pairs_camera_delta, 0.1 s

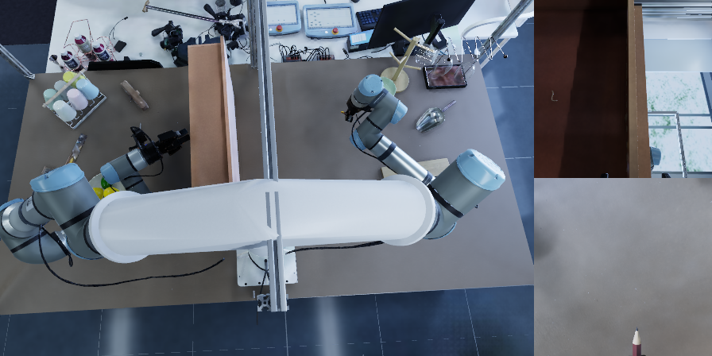R 354 -280 1547, -4 15 99, -34 93 -15, 6. L -304 -163 1333, 86 -49 17, 1 -31 -95, 49. Camera 1633, 0 -31 -95

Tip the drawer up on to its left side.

R: position x=-57 y=-11 z=-10 rotation rx=-1.0 ry=+0.0 rz=-3.3 grip=-6 | L: position x=+0 y=+0 z=+0 grip=-1
